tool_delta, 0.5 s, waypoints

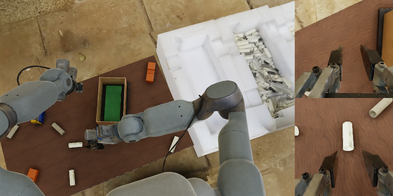R -267 1232 189, -70 71 -6, -9 0 100, 37. L -302 1163 410, 0 97 26, 100 0 -2, 27. Camera 1447, 0 95 30, 100 0 0

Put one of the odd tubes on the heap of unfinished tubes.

R501498544500500500499 L501500500
